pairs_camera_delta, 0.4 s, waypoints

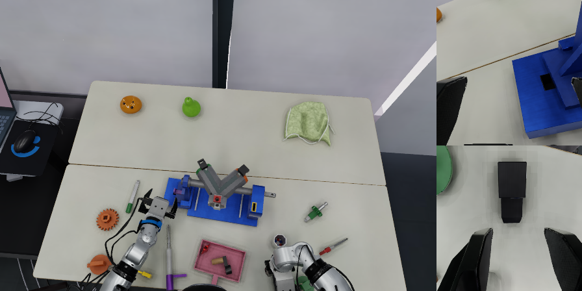R 178 392 989, 0 57 82, -99 11 -8, 41. L -185 168 1075, 17 -66 73, 92 37 12, 81. Camera 1109, 0 -47 -88

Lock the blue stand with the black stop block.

R: position x=+3 y=+2 z=+1 rotation rx=-1.1 ry=+0.6 rz=-0.3 grip=-1 | L: position x=+0 y=-1 z=-1 rotation rx=+0.0 ry=-0.1 rz=+0.0 grip=+1
